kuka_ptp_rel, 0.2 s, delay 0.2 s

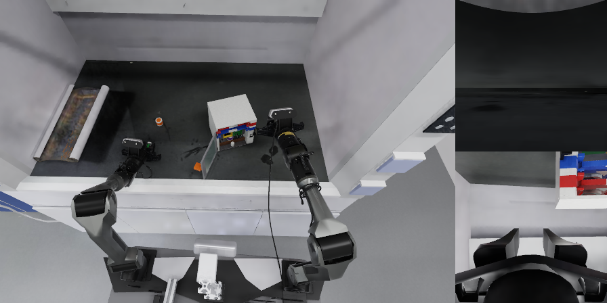R joints 16 91 -80 -9 17 10, 481 -178 234, 91 19 -38, -20 98 -1, 31. L joints 13 106 -46 33 -32 -21, 469 334 15, 90 -10 -42, 11 99 0, 37. Camera -86 -37 940, 51 2 -86, 6 -100 1

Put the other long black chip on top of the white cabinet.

R: GRIP(32.0)
L: PTP_REL {A1 -0.01, A2 0.14, A3 0.10, A4 -0.45, A5 -0.19, A6 0.38}
L: GRIP(0.0)
